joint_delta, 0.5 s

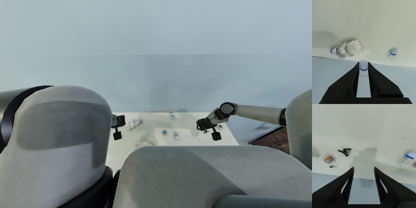R joints -36 72 -62 -111 -95 -44 -23, 384 -264 84, 17 5 -98, -25 97 1, 53. L joints -32 84 -63 -118 -79 -14 -35, 405 319 106, 40 9 -91, -25 97 -1, 21. Torso joints 680. Base. Camera 63 58 655, 70 1 -71, 0 -100 -1

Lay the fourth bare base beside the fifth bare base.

R500500499500500500500501 L566407591740485463595496 B500500500
